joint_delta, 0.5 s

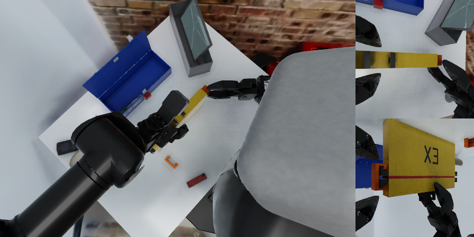R joints 36 -55 21 -111 69 -6 -40, 275 -145 121, 70 71 1, -1 -1 100, 67. L joints 91 133 77 -134 76 51 0, 276 3 141, -1 -50 -87, -100 -1 1, 50. Camera 183 100 854, 13 -14 -98, -72 -69 0

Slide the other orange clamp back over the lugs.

R574451469495482509443501 L448491542477582534502502
